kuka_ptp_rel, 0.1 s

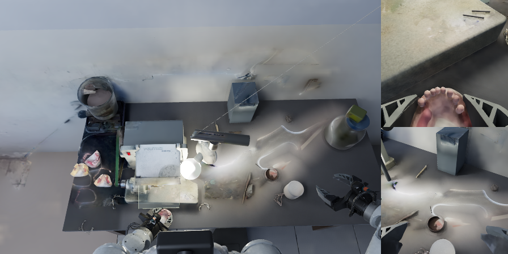R joints -148 -44 169 -101 34 27 78, 260 -504 298, 69 41 -59, 50 -87 -1, 79. L joints 147 -72 -83 -132 10 25 -19, 208 97 28, 59 -41 -70, -57 -82 0, 47. Camera 32 -14 1251, 44 -1 -90, -2 -100 0

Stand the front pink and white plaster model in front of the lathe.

L: PTP_REL {A1 0.10, A2 -0.13, A3 -0.02, A4 0.15, A5 0.00, A6 -0.48, A7 0.23}
L: GRIP(59.0)
